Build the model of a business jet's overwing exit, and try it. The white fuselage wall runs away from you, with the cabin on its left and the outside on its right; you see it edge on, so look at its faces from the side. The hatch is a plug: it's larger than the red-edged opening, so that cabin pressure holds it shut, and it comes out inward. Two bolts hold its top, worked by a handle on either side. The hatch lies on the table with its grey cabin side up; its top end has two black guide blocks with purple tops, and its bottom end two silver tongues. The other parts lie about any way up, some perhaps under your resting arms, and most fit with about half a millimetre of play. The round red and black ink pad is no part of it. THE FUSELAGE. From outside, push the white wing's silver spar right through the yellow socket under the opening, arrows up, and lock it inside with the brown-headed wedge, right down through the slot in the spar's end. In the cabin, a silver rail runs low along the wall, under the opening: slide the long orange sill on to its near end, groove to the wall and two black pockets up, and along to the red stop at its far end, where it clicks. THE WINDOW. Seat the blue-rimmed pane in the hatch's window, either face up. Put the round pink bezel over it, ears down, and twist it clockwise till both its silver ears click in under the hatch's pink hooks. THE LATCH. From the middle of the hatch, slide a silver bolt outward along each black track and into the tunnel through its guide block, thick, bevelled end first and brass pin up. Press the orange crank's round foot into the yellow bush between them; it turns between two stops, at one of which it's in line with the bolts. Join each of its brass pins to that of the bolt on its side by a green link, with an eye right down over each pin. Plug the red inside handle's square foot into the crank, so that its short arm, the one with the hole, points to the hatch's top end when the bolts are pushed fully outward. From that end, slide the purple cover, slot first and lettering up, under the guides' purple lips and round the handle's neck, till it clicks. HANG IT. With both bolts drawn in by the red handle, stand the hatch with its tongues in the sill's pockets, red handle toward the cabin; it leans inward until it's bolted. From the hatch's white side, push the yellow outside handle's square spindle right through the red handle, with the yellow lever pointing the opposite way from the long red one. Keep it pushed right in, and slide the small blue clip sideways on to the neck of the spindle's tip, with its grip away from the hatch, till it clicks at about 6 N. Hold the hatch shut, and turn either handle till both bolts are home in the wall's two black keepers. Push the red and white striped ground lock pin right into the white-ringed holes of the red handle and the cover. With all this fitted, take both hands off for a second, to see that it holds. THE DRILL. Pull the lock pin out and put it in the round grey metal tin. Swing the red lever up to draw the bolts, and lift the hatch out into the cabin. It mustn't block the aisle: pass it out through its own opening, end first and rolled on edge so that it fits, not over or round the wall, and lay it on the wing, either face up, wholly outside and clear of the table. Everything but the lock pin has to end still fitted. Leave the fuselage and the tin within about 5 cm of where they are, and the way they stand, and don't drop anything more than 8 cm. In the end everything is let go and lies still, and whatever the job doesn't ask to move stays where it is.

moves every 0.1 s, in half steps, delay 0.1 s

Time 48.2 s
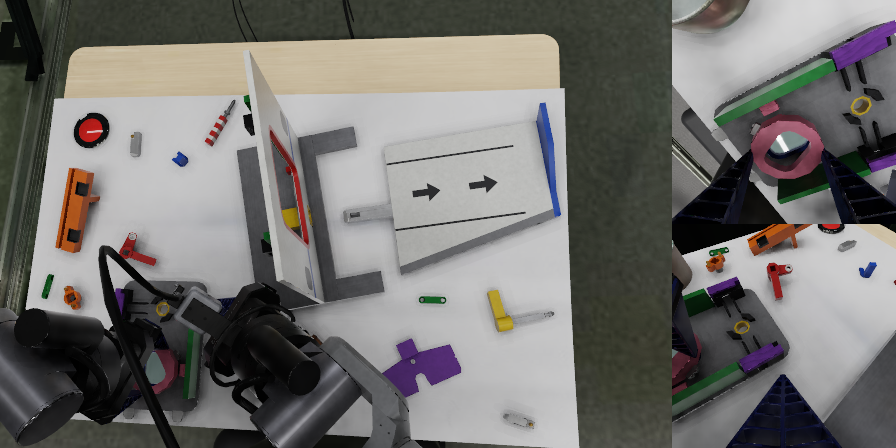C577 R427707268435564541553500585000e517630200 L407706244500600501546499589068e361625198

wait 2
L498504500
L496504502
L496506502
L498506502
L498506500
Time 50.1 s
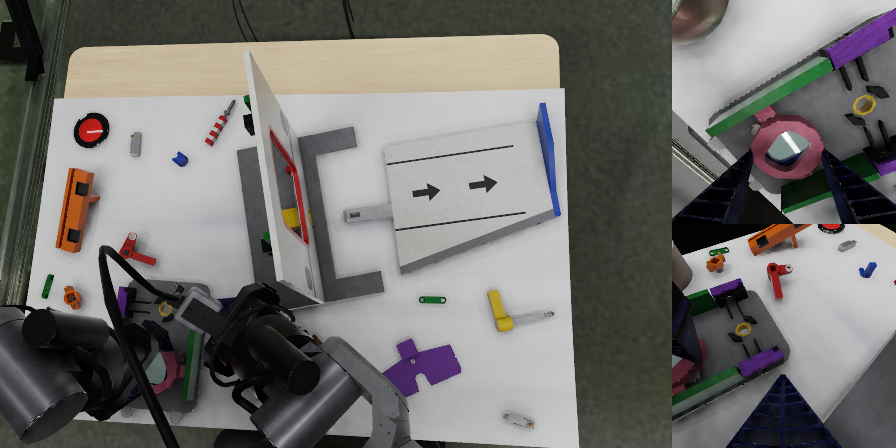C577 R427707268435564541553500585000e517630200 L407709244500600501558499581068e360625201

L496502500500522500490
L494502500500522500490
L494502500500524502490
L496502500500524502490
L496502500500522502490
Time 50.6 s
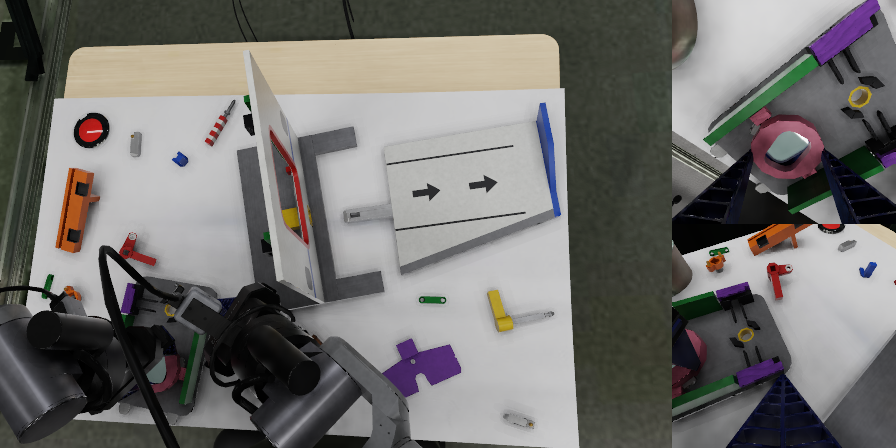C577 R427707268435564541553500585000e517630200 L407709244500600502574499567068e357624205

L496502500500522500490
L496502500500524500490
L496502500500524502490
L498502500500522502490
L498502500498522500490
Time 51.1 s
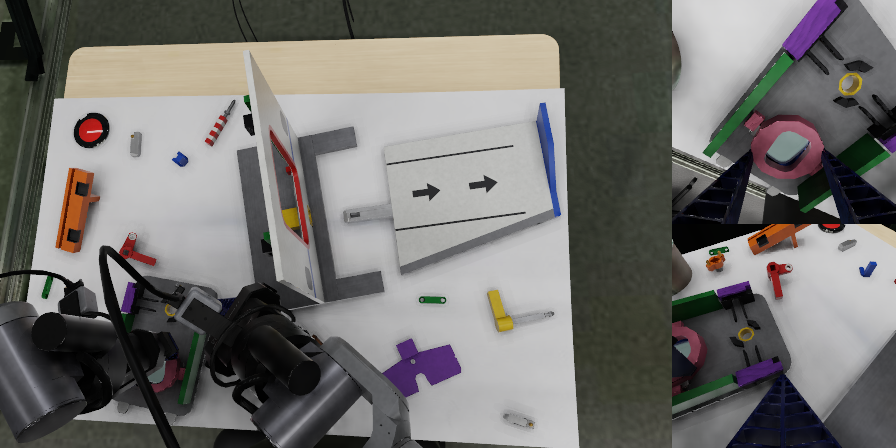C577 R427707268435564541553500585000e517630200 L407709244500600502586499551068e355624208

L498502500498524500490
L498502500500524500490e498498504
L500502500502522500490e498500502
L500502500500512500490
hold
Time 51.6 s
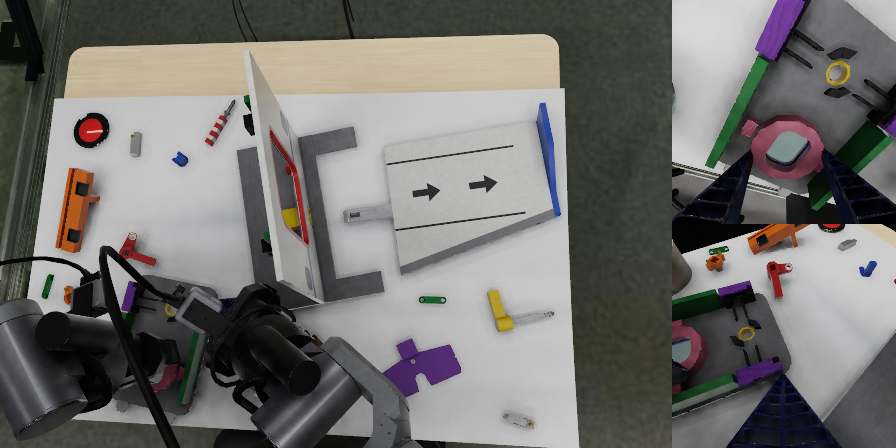C577 R428707268435564541553500585000e517630200 L406709245500600501594500533068e354623211

hold
hold
hold
L502502498500500500514
L502502498500500500506
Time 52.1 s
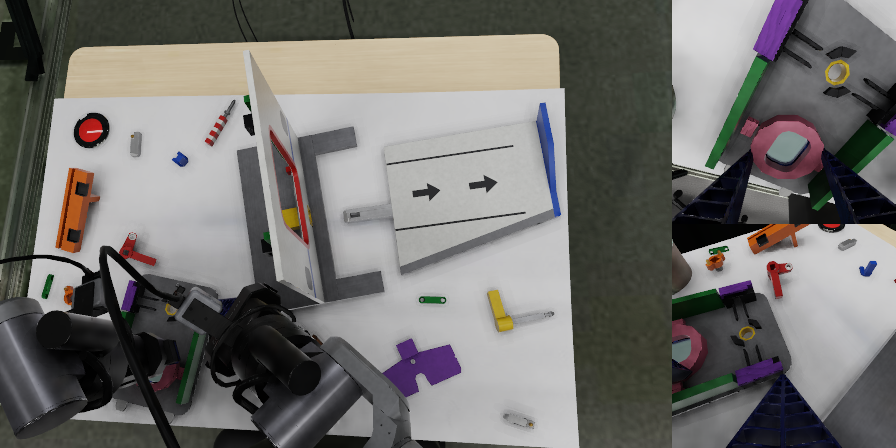C577 R428707268435564541553500585000e517630200 L406709245500600501595500532068e354623211

hold
hold
hold
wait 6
R519482487500500500515 L500478500
R539462474500500500515 L500456500
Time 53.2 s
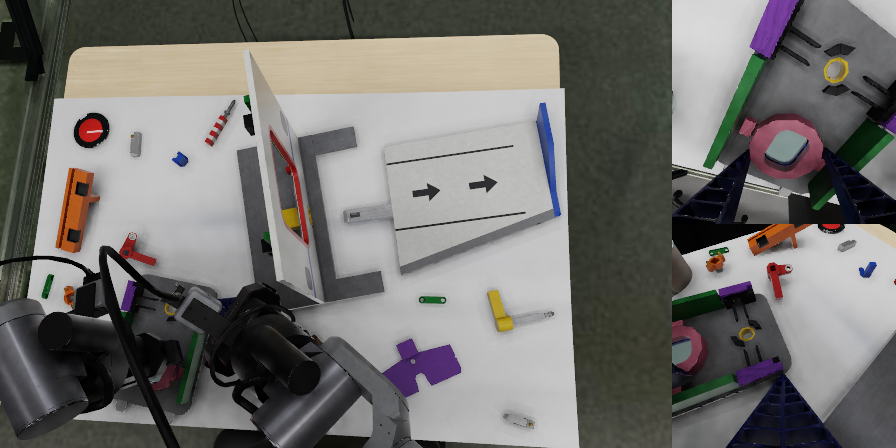C577 R428706268435564541553500585001e518630200 L406709244500600501595500532073e354623212

R541466474498502500527 L497460510502502500500
R527476485500502502517 L495478520
R521482489500502500509 L491484524504502500500
R523484489 L493484526
R523482489 L493484524502504500500
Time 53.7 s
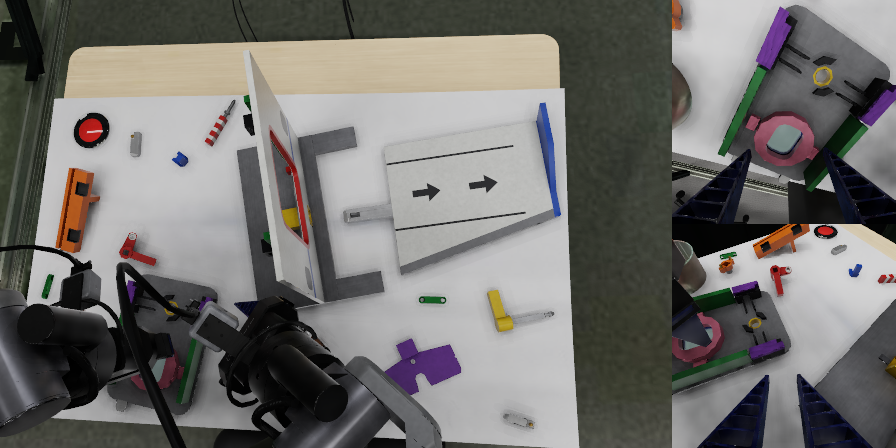C577 R435699263435564541553501584029e525626194 L406702247500600502595499531073e352622213

R520490491 L495488520
R520494491500504500500 L493494522504502502495
R523492489 L493496526504502502495
R527492485500506500500 L492496530504504502500e491494526
R527490487500508500500 L490496531e491492528
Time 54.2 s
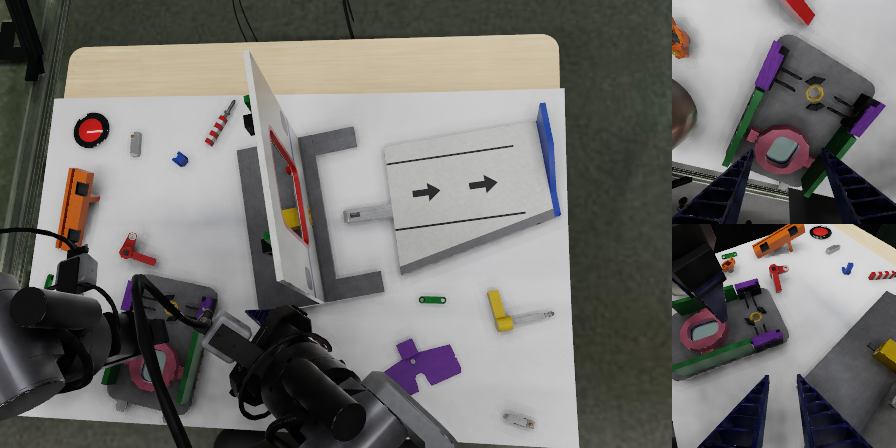C577 R440696260435564542555501583029e529623189 L405700253500600505596499529069e352622216

R527492487498508500500 L492498530504504502500
R527492489500506500500 L492498530
R527492487500506498500 L492498530504502502500
R525492487500506498500 L491498528504502502500
R526492491500506500508 L491498528504504500500
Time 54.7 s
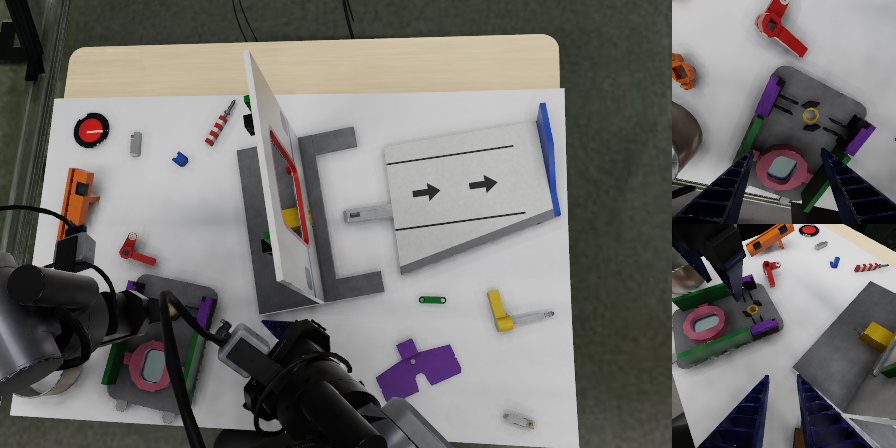C577 R445694257438564545559501580029e531619183 L404700259499600507596499526069e351621221

R528492493500508500508 L492498530
R530492490500508500505 L490496531504502502500
R529492488500508500500 L492496530
R532492490500506498500 L492498530504504502500
R530490490500506498500 L492498532
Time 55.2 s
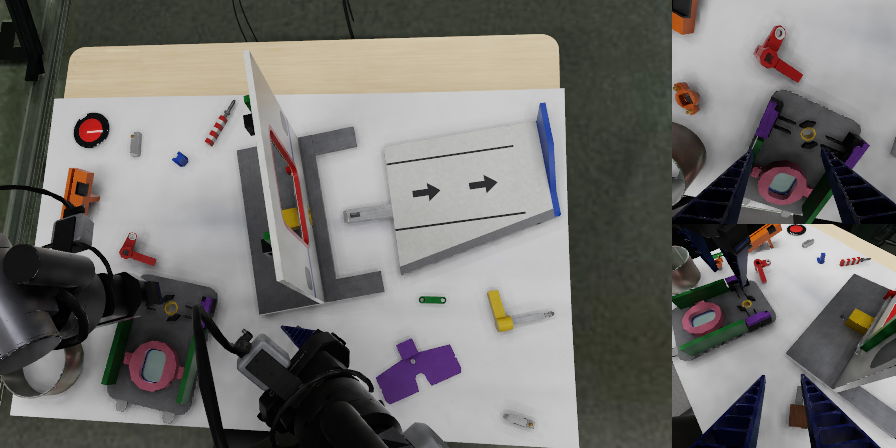C577 R452691254441564549565501576037e533614177 L402699266499599510597498523069e351620225

R530490492500508498500 L492496530504502502500
R526494491498506500500 L493496528
R526492495500506500500 L493498526504504500493
R530492498500506500500 L492498530504504500493e495490518
R530492496500508500500 L490496531504502502495
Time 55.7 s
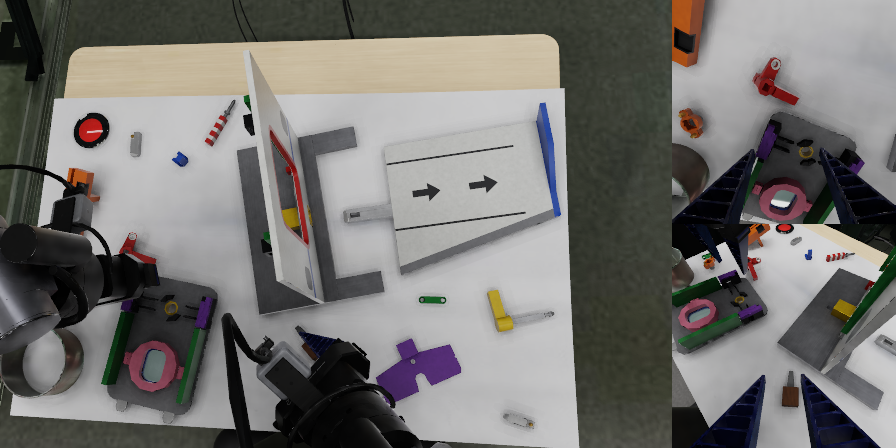C577 R458689253444564552569501573037e535610172 L401699273499599513598498521064e351620228

R532490498500508498500 L492496530504502502500
R530490496500508498500 L493498528502504500500
R532490498500508498500 L492498530502504500500
R532492496500506500500 L490496533504502502500
R528492499500506500500 L493496526
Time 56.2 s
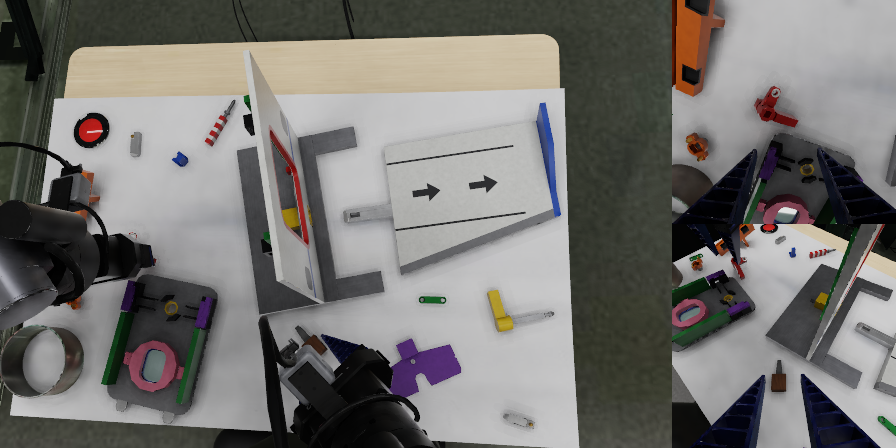C577 R466686252447564556573501568037e537605168 L400699280499599516598498518062e351618232

R528492499498506498507 L493496526504502502500
R528490499500508500507 L493496528504504500500
R530490498500508500505 L494496530
R532492496498506498500 L492496532504502502500
R532490498500506498500 L492496532
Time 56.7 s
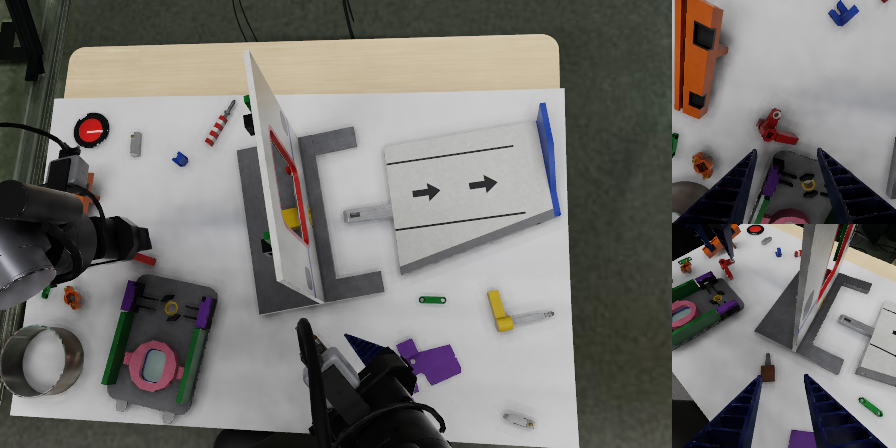C577 R472684252451564559577501564044e539600165 L398698286499598518599498516062e351617235

R530492498500508500500 L494496530504504502500
R530492498500508500500 L496496530
R528492499500506500500 L495498526504502500500
R528492499500506500500 L495498526504502500494
R528490499498506498500 L493496528504504500494
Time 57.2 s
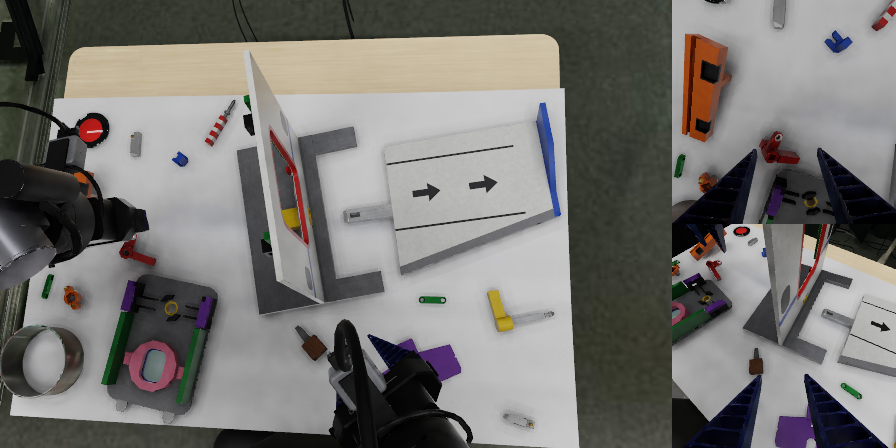C577 R479682252454564561581501559044e540596163 L397698293499598521599499513060e352617238

R530490498498508498500 L494494532
R530490498500508500500 L492496530504502502500
R530492496500506500500 L492496530
R530490498500506498500 L494496530504504500500
R530490498500508498500 L496496530
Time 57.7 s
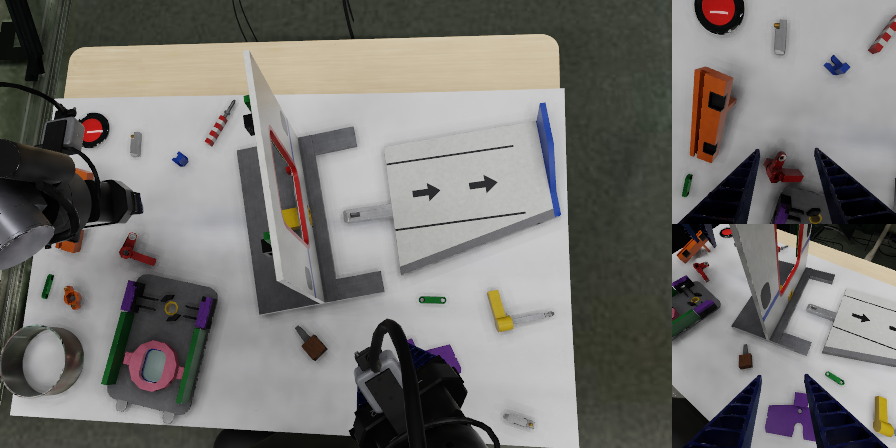C577 R486679252458565564584501554044e541591161 L396698300499597524599499510056e352616241

R528490499500506500500 L493496526502502500500e508502506
R528492499500506500508 L493496528504502502500e508504506
R530490500500506500508 L495496528
R530490500500508500505 L493498528504502502500
R530490500500508498500 L496496530504504500500
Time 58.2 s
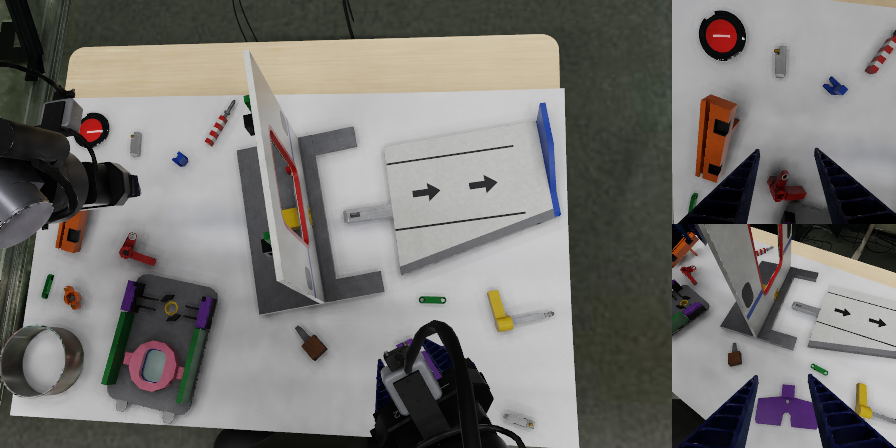C577 R493677252462565566587501549051e542586159 L394697306499596527600499508056e354616243

R528490501498508500500 L495496528
R530490502500508500500 L494496530504502500500
R530490500500506498500 L496496530
R526492499500506498500 L495496526504502500500
R526492505500506500500 L495494528504504500493
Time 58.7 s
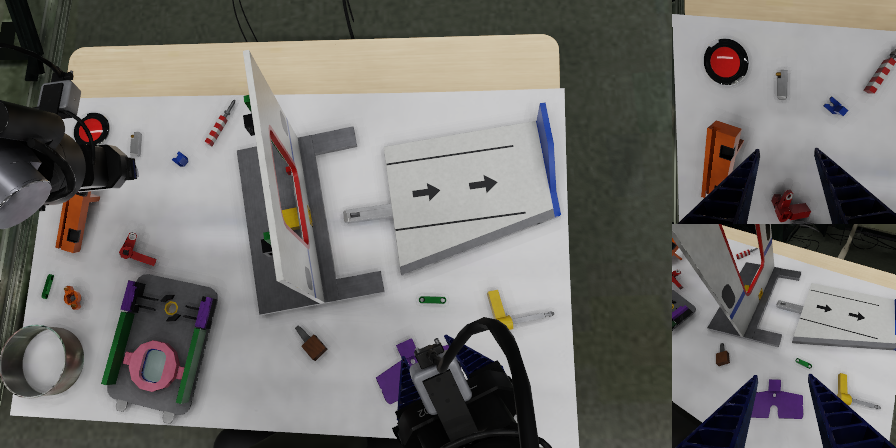C577 R500674252467565568590501543052e543582158 L393697313499596529600499505056e355615246

R526492509500506500500 L493496528502504502493
R529490511500506498500 L494496530504502502495
R529490511498506500500 L498496530
R529490511498506500500 L495498528504502500500
R529492511500506498500 L496496530
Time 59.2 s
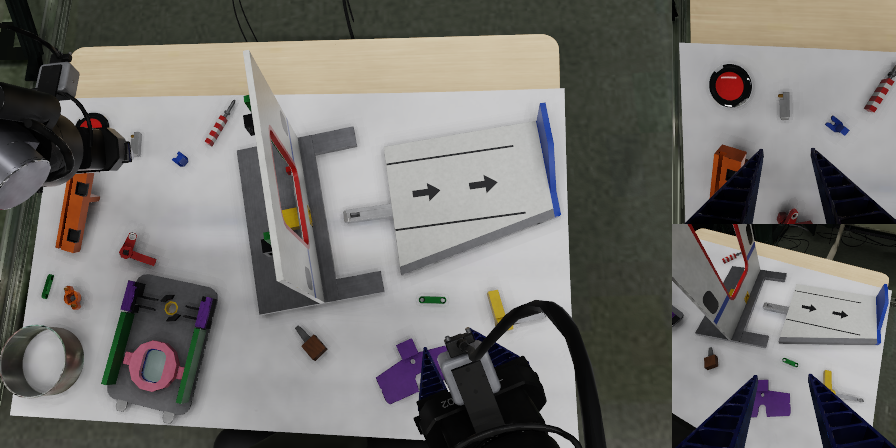C577 R506672254470566569593501538052e544580158 L392697320499595532600500503049e356614249

R527492511500506498500 L493496528502504500500
R524492509500506500500 L495494526
R523492513500506500506 L497496514
R521494517500504500506 L500498506
R521492521500504498500 L502498504
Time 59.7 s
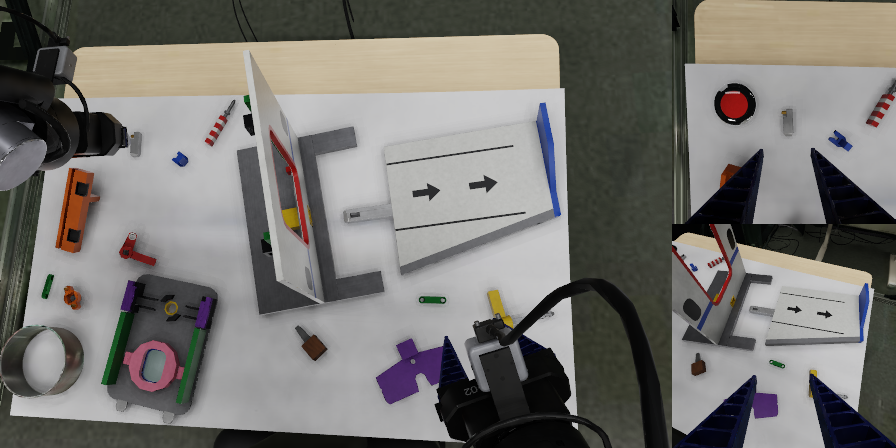C577 R512670257474566571594501533055e545579159 L390696325500594533600500501049e358613251

R523492521 L502498502
R521492521500504500500 L502496502
R523492521500506500500
R523494521
R521494519500504498500
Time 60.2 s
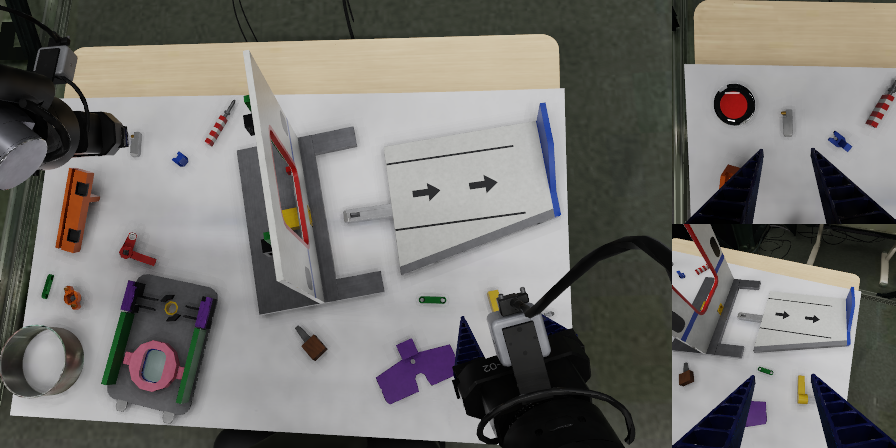C577 R517668262477566571596501529057e547579161 L391696325500594533600500500049e358613251

R519494517
R517494517500504500500
R515494517
R515496513500502500500
R515498511
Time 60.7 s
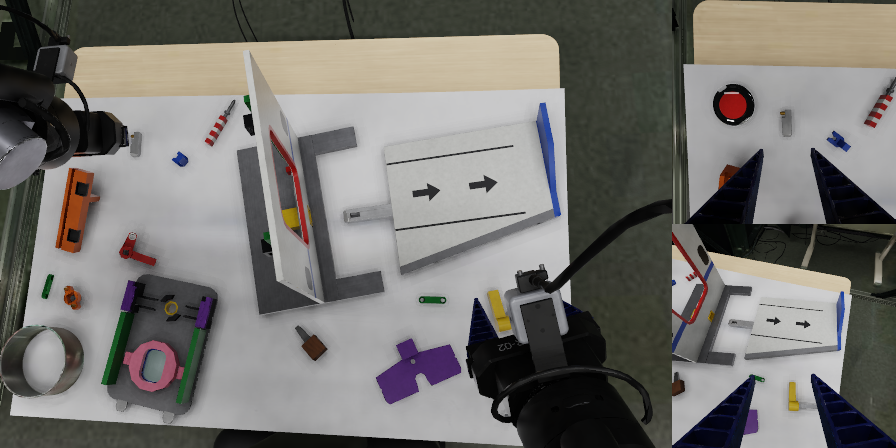C577 R521666267479566572596501527057e549580164 L391696325500594534600500501049e358613251

R513498511500504498500
R512498509
R508496510
R508498510
R510498509
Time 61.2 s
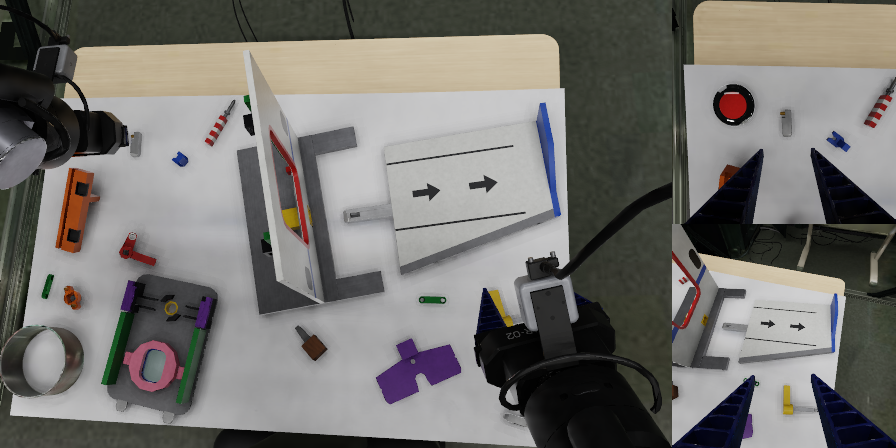C577 R523666269481566572597501525057e550581165 L391696325500594534600500501049e358613251

R510500507500502500500
R510498507
R510500505
R510498507500502498500
R510498507
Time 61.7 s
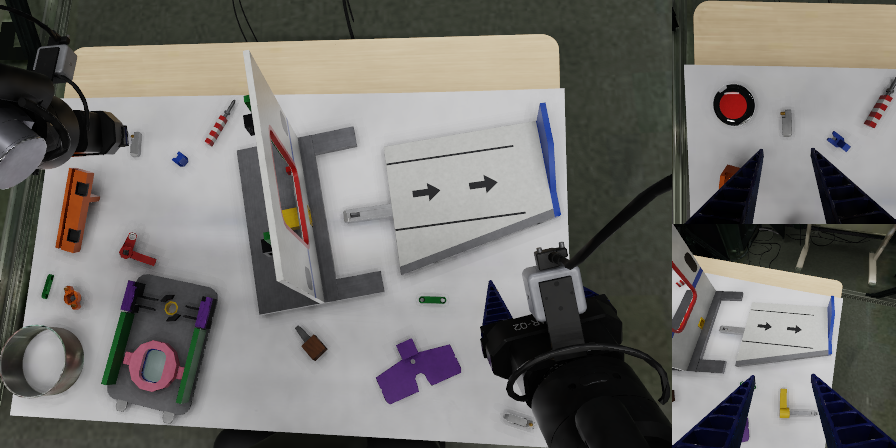C577 R525665271481566573597501524057e551581166 L391696325500594534600500501049e358613251

R508496510500502500500
R508498508
R510498507500502500500
R508500506
R504500502
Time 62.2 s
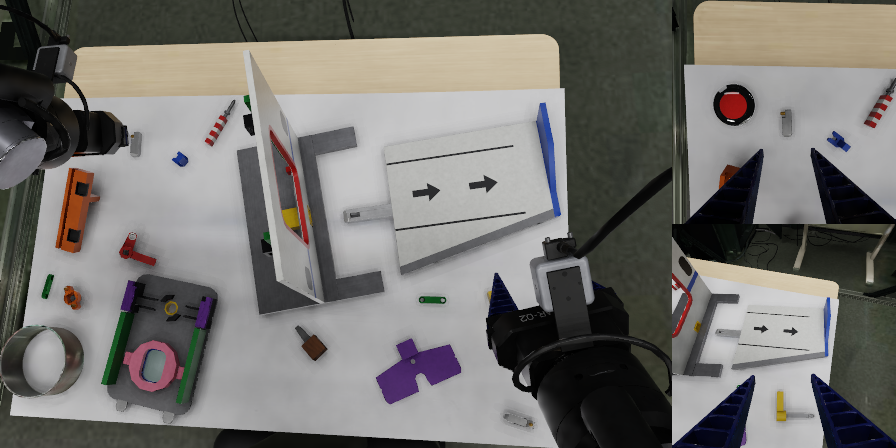C577 R526664273482566573597501523057e552581167 L391696325500594534600500501049e358613251

R504502500
hold
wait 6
L500524506500500500488
L501546512498500502488
L500538504496500502493
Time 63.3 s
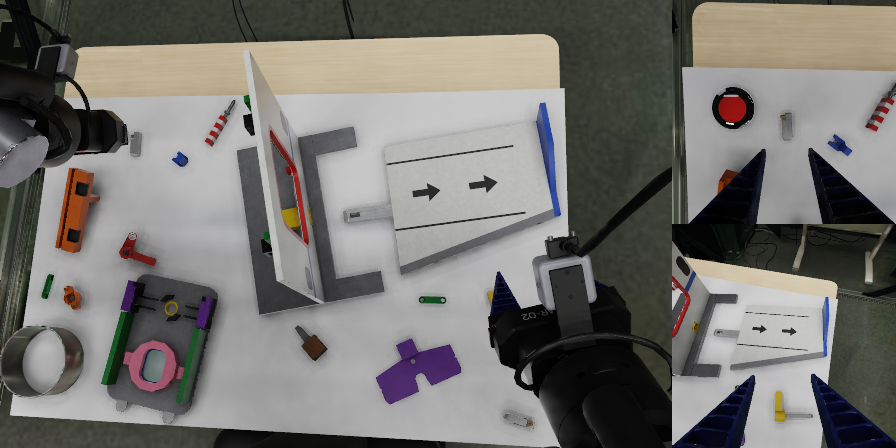C577 R527665273482566573597501522057e552581167 L391698326500594534600500500041e359613252

L500532506496500500488
L503534510496500500488
L502536506496500500493
L502524502
L500520502
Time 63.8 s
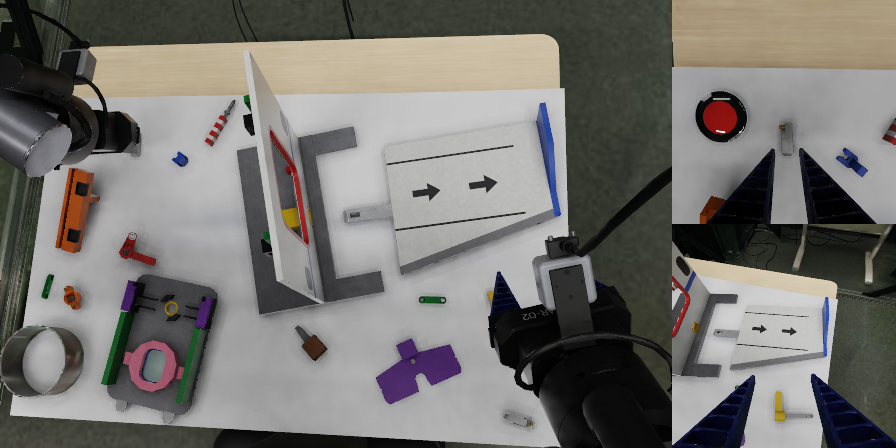C577 R527665273482566573597501522057e552581167 L391706329500595531600500500026e365614255

L502520502
L502518502
L502512500
L504510502
L504514502
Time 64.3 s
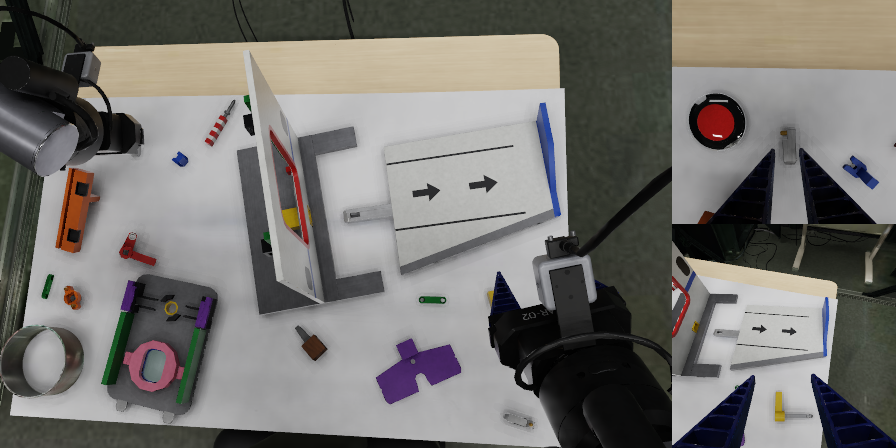C577 R527665273482566573597501522057e552581167 L390710330499595531600501500026e368615256

L504518502
L502516502
L502510500
L502504498
L504502498
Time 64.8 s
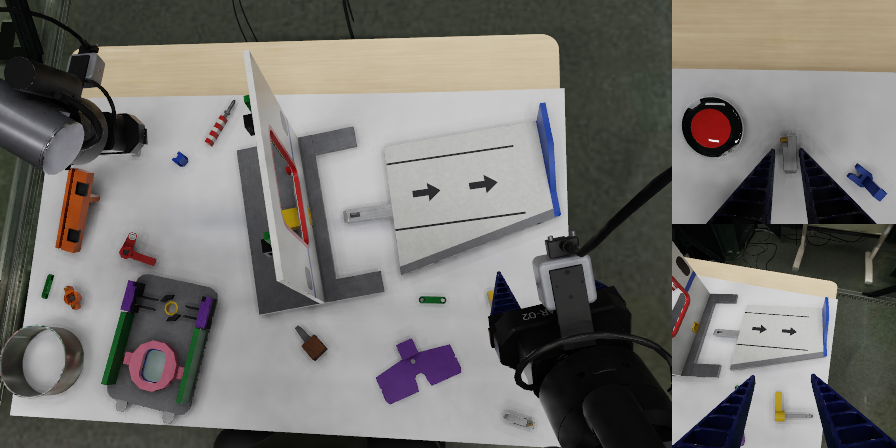C577 R527665273482566573597501522057e552581167 L390712330499595531600501500026e370615257

L504502498
L504502498
L504504498
L504502498
hold
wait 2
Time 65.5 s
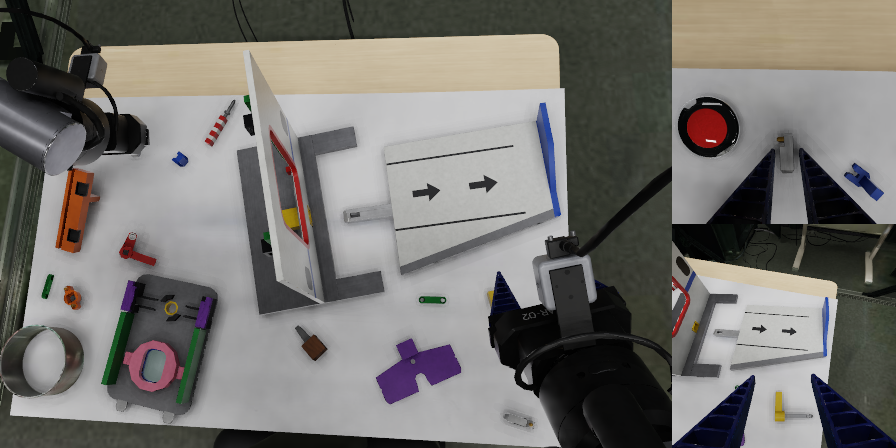C577 R527665273482566573597501522057e552581167 L391712330500595531600500500026e370615257

hold
L498502498500500502474
L498502498500500502474
L500500500500500500487
L502500500500500500488
L500500500500500500488
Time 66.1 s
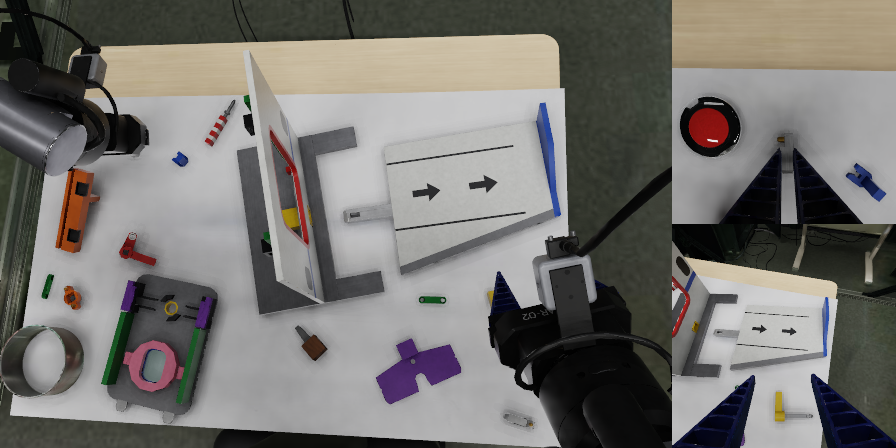C577 R527665273482566573597501522057e552581167 L391712330499595531600501500013e370615257

L500502498500500500488
L502502500
L500500500
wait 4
R455498484508480502500 L500470498
R410496467516458503500 L502440496
R391502451516450505500 L525432475501504486490
R391500451516448505500 L547440446501508474490
R391500453516448505500 L554454421500510470490
R392500455516448505500 L562458417502512468490
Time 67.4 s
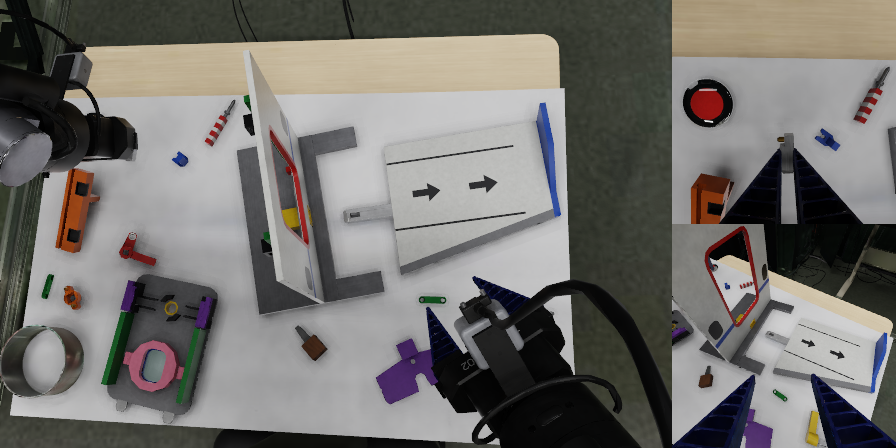C577 R504663265453554569582498557057e559575174 L397700322511595531599490497013e358614250

R392498455516448505500 L564460413502512466490
R392498457518448505500 L564460415500510464490
R392496457518448505500 L564460415500510466490e468506424
R392496457518448505500 L560460415502510466490e474506421
R392496457518448505500 L562460413502510464490
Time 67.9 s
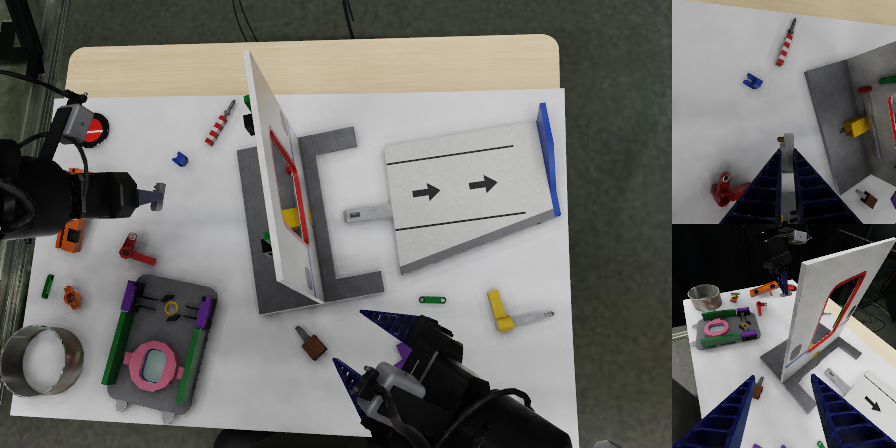C577 R476662253423542548547488587057e565580191 L414689300542586529591460487013e347615232

R392496457518448505500 L558460413500510466490
R435498475510470503500 L560460413500510468490
R480498491502492502500 L560460415500510468490
R500502498 L560462413500510466490
L560462413500510466490
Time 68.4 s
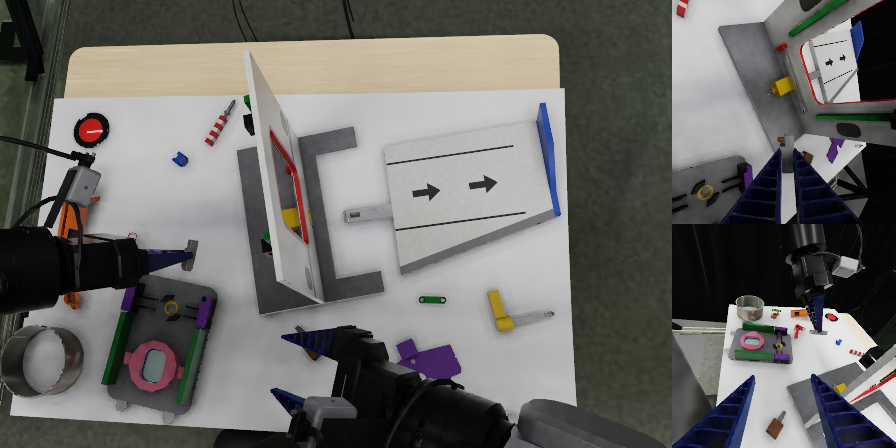C577 R460662247411536529523481595057e566587204 L430679278569569524573435478013e342613215

L560464411498508466490
L560462411500508466490e509500439
L560464411500510466490e517506439
L562462411498510466490
L536480450497504482490
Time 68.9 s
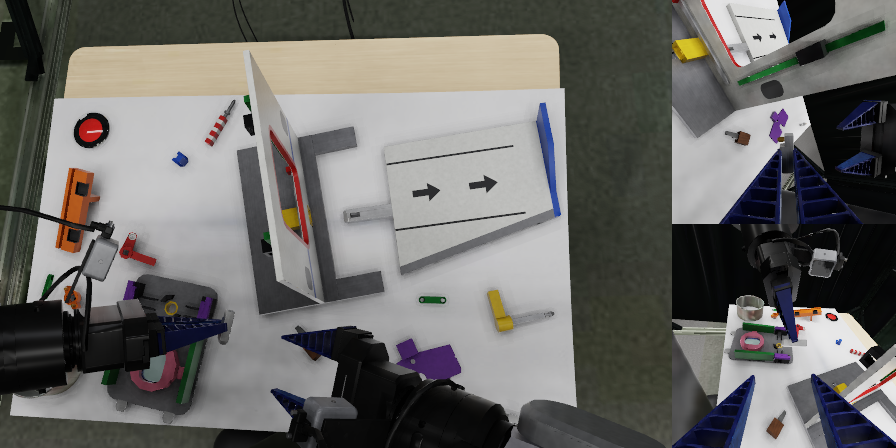C577 R460662247411536529523481595057e566587204 L444670258587546517549418471013e342613202

L509498486
L500500504
hold
hold
R488506503
R478510505498502500500
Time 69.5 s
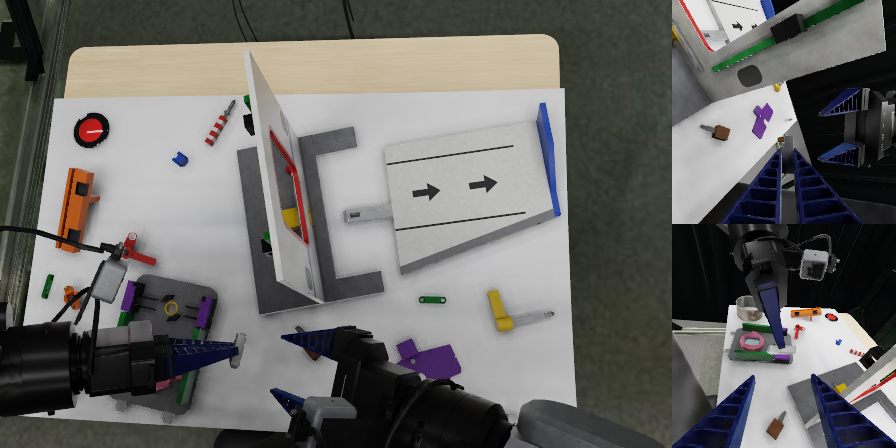C577 R460661247411536529523481595057e566587204 L449667251591540515542414472013e344613198

R476510505
R480510505500502502500
R488506503
R490508503
R486508503498502500500
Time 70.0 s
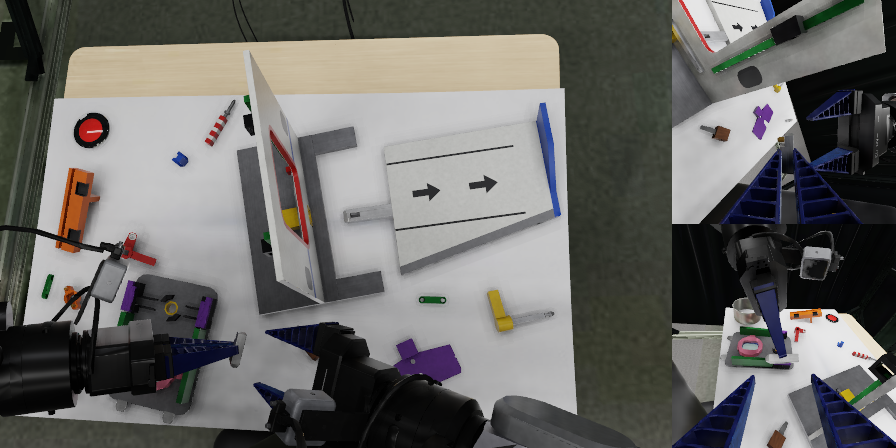C577 R455664248411535530525482595057e563593204 L449667251591539515542414472013e344613198

R484508505
R486506503
R488506503
R490506503
R492506502
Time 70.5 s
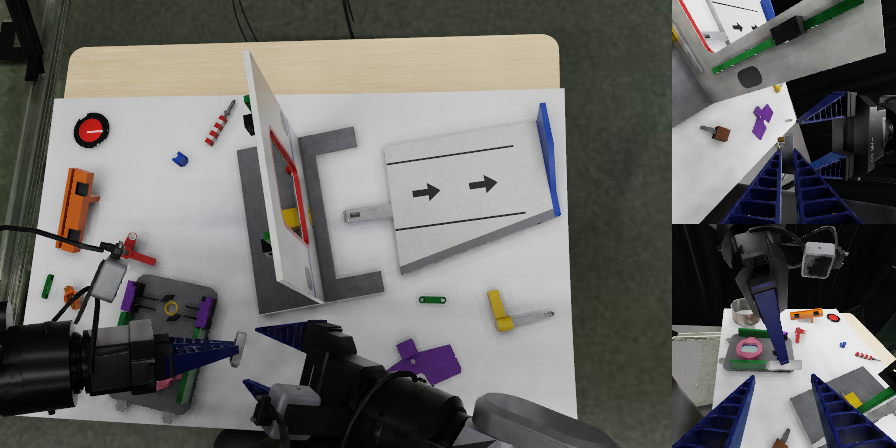C577 R451665249411535530526483595057e562596205 L449667251591539515542414472013e344613198

R492506502
R492504502
R492504502
R492504502
R494504502
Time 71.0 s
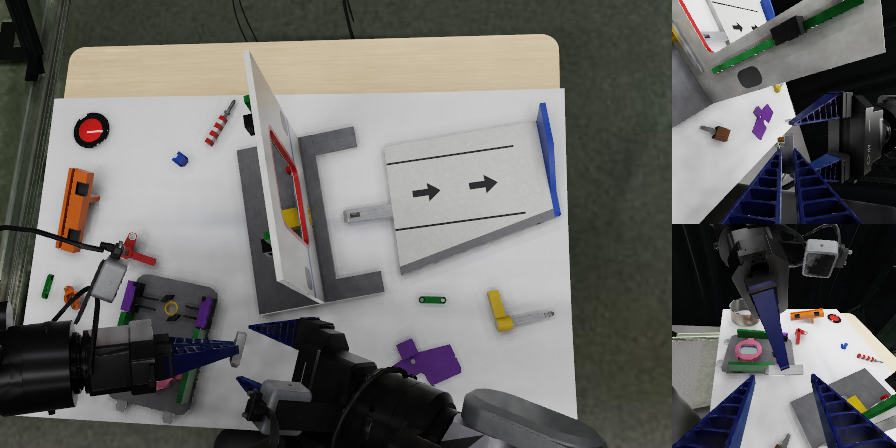C577 R449666250411535530526483595057e560599205 L449667251591539515542414472013e344613198

R494504502
R492504502
R492504502
R492504502
R492504502
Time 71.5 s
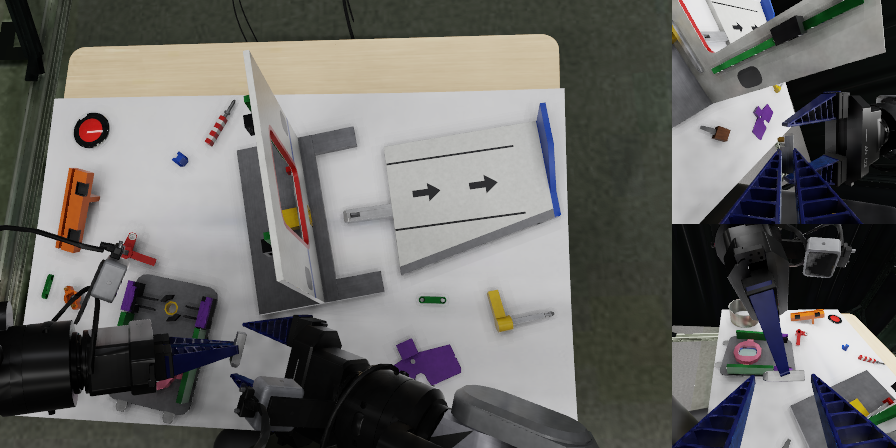C577 R447667251411535530526483595057e559600206 L449667251591539515542414472013e344613198

R492502502
hold
hold
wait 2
R502500500498500498500
R502500502496502496500
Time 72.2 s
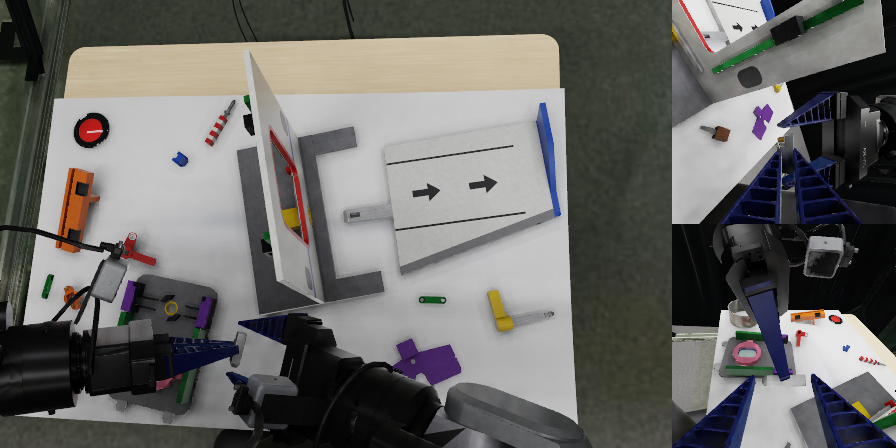C577 R446668251412536530526483595057e559601207 L449667251591539515542414472013e344613198

hold
hold
hold
hold
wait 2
R500500498500500500460
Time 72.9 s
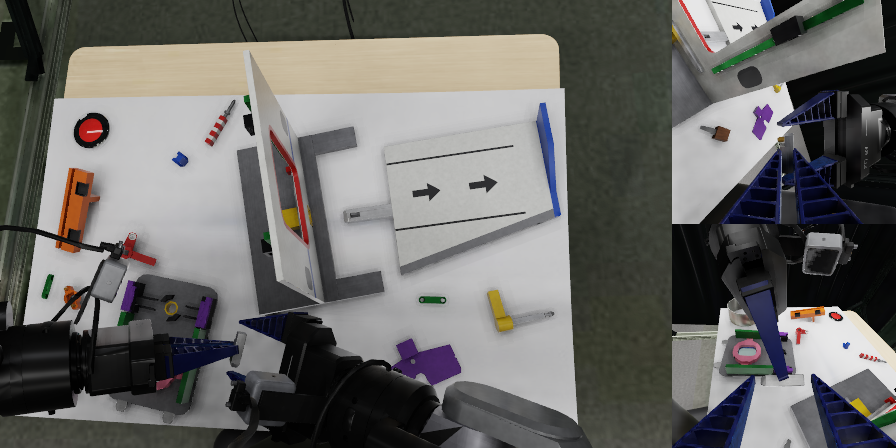C577 R446668251412537530526484595057e559601207 L449667251591539515542414472013e344613198

R500500500500500500460
R500500500500500500460
R500500500500498500463
R500500500500498500463
R500500500500500500463
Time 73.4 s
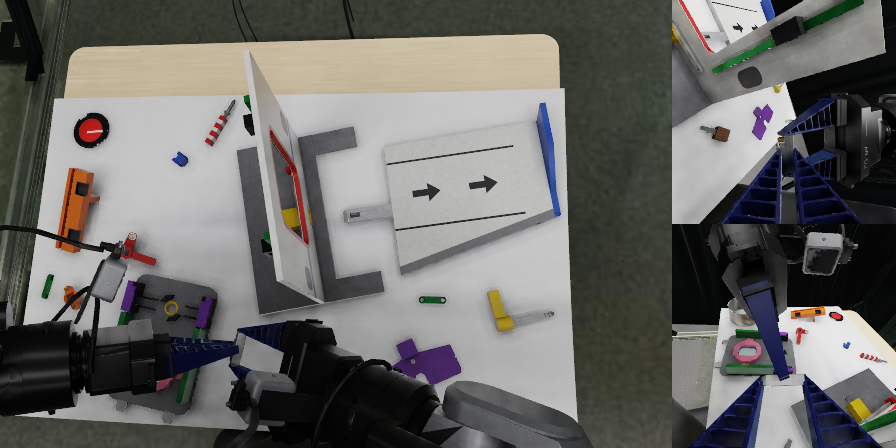C577 R446668251412537530526484595039e559601207 L449667252591539515542414472013e344613198

hold
hold
hold
hold
L500500500500500500514
L500500500500500500510
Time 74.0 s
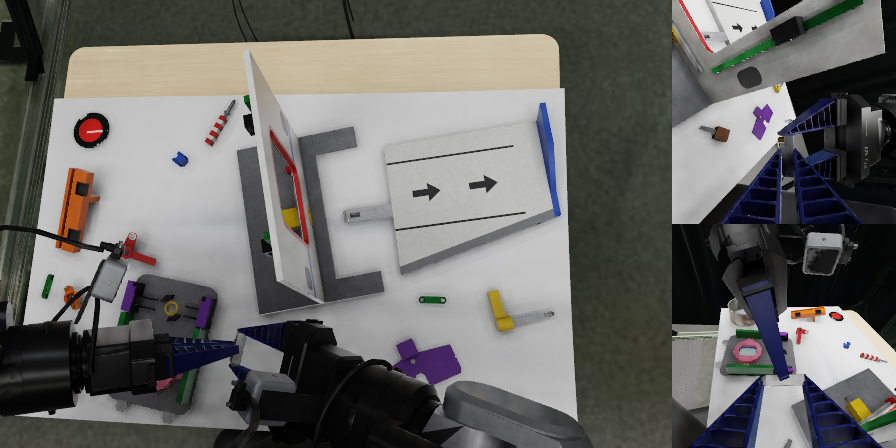C577 R446668251412537530526484595039e559601207 L449667251591539515542414472013e344613198

L500500500500500500507
hold
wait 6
L480492495
L458482492
L445482491
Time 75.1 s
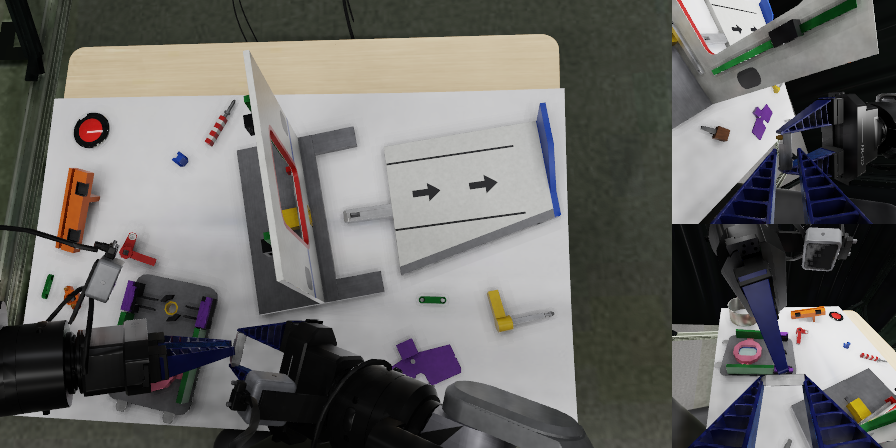C577 R446668251412537530526484595039e559601207 L446666251591539515542414471022e343611197

L448482493
L432490511507494514504
L415496530513488525500
L406498543518486533509
L404502549518484535507
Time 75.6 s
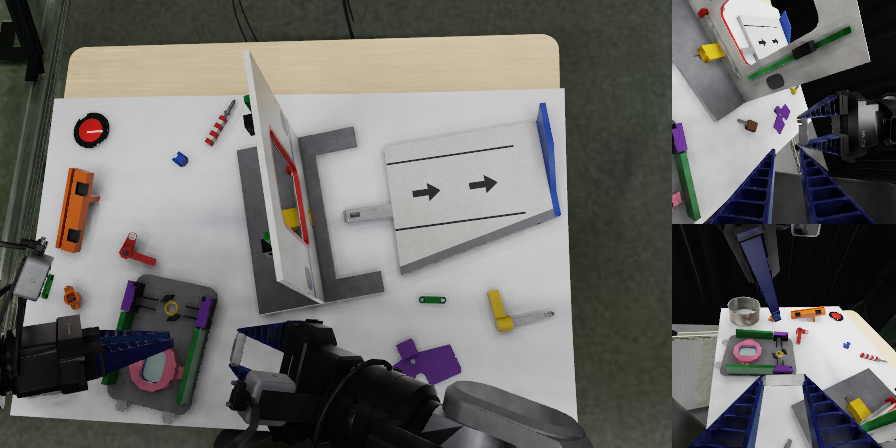C577 R446668251412537530526484595039e559601207 L429663255584549523554422468027e334599193

L404502551520484537510
L404504549520484537507
L404502549520486537509e500474470
L402502551518484537506e514494459
L403502553518482535509
